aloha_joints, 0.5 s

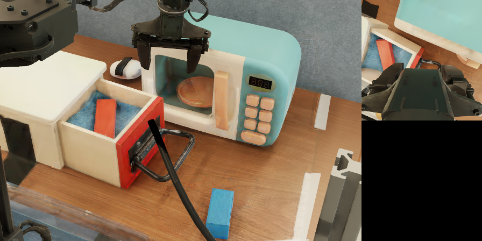R joints -2 4 6 12 69 -32, 337 7 151, 9 16 -98, 44 -89 -10, 48. Camera -181 -267 543, 69 34 -64, 44 -90 0
[-0.043, 0.077, 0.110, 0.204, 1.211, -0.561, 1.00]

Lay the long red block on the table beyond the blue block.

[0.116, -0.040, 0.315, 0.192, 1.118, -0.616, 1.00]
